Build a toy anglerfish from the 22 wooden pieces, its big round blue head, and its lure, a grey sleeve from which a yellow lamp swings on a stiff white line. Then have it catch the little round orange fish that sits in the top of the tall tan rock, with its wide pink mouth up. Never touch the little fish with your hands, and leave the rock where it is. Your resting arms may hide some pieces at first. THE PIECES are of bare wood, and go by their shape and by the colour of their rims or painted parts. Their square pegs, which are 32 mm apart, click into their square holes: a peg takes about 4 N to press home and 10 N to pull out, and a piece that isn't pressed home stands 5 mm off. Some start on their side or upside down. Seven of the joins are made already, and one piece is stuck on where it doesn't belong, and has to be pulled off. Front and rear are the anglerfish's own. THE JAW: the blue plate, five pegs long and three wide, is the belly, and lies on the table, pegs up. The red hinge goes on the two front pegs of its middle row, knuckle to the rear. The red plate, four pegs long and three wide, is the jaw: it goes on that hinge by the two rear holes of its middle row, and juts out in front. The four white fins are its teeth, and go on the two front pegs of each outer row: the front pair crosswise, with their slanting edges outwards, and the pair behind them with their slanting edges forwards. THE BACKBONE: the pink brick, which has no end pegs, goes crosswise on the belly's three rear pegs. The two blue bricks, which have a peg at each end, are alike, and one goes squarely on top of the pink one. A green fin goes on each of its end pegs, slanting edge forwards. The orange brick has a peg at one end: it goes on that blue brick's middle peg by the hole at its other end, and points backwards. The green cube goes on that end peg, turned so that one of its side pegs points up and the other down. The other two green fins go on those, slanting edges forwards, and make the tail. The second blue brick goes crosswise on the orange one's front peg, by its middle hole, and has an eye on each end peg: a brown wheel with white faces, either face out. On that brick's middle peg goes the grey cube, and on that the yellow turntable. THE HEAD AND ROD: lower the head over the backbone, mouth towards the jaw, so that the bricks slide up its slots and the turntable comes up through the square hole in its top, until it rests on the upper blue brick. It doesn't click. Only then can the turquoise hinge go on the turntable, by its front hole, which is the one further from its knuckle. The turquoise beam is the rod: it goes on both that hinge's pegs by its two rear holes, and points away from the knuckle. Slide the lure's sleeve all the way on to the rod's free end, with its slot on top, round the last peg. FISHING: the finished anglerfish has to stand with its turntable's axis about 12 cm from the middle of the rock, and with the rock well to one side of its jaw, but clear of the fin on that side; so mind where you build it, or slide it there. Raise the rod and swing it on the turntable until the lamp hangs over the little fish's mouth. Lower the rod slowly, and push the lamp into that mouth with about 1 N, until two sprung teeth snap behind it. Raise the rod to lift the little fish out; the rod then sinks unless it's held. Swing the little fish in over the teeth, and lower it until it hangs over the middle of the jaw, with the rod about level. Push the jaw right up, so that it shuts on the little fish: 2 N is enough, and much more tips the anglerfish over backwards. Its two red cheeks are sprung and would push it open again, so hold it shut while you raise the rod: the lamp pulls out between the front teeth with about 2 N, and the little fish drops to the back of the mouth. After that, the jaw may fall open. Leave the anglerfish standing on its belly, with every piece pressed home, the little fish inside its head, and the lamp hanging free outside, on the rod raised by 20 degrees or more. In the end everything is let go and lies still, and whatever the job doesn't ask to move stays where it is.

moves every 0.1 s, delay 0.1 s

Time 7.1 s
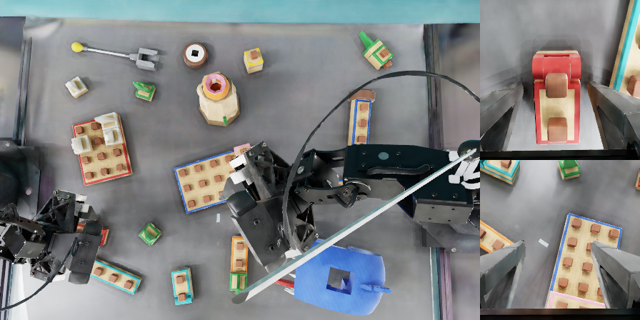C583 R497632248437574477449482584050 L426677235524597495479500402051

hold
L500500499499500499460
L500500499499500499460
L501499499500500499463
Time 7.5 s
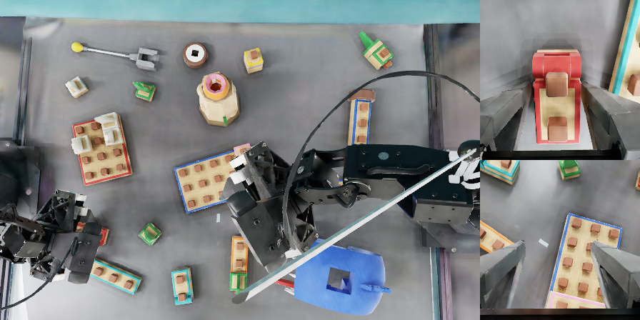C583 R497632248437574477449482584050 L426677235524597495479500402034

L501499500500500500471
L501499500500500500470
L500500500500500500470
hold
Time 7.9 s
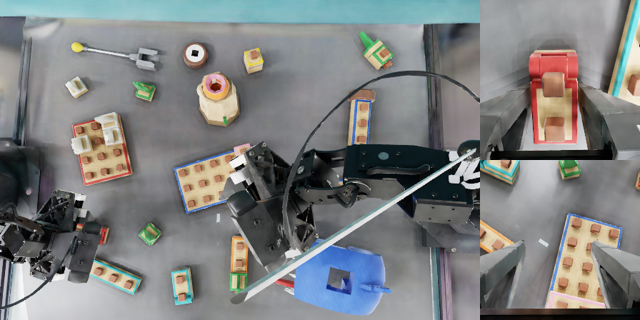C583 R497633248437574477449482584050 L426677235524597495480500402031

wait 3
R506496501500502498500 L500489500
R513492502499504497500 L500479500
R520488502499507496500 L510470503500497500490
R525488502499508495500 L519467506500493500490
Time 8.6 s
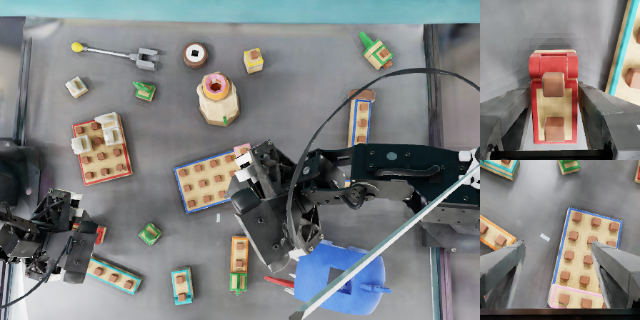C583 R500631249438576479452484586050 L426673236524597495480500402031

R520492501499506496500 L519474506500493499490
R521495499499505495500 L524481509500492499490
R525497499498507495500 L531485512499492499490
R528496499498507495500 L536487516499491500490
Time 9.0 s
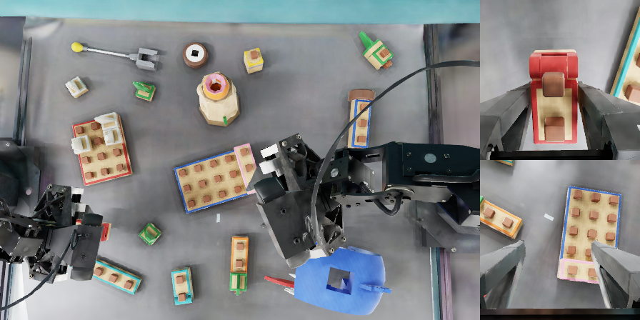C583 R508627250440579484460488591050 L432665238525597497489500401031

R529498500499508495500 L539491517500490500490
R529500499499508494500 L540493516500490500490
R529501499499508493500 L540495516500491500490
R530502500499508493500 L540496517500491499490
